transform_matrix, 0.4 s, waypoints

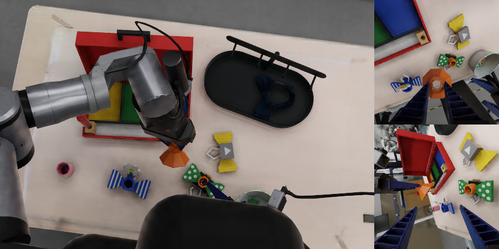R 190 -46 144, 64 65 -42, -26 -32 -91, 81. L 283 58 153, -22 -21 -95, -21 -94 25, 29. Camera 137 10 1222, 18 2 -98, 14 -99 0
right matrix: 0.723 -0.264 0.639 0.190 -0.690 -0.324 0.647 -0.046 0.036 -0.909 -0.416 0.144; gripper: 0.081
left matrix: 0.952 -0.209 -0.222 0.283 -0.256 -0.944 -0.207 0.058 -0.166 0.253 -0.953 0.153; gripper: 0.029

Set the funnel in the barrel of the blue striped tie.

right matrix: 0.701 0.031 0.712 0.178 -0.667 -0.323 0.671 -0.044 0.250 -0.946 -0.206 0.160; gripper: 0.082
left matrix: 0.892 -0.136 -0.431 0.257 -0.247 -0.945 -0.213 0.023 -0.378 0.297 -0.877 0.173; gripper: 0.000
